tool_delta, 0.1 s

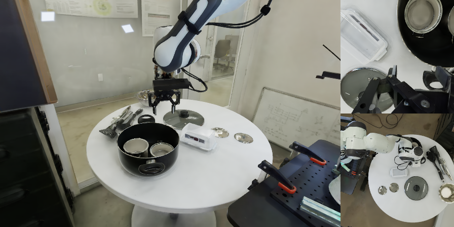R -19 345 693, 0 100 1, -98 0 -22, 73. Camera 502, 1 45 89, 100 -3 0

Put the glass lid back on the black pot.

R463472507500503493499
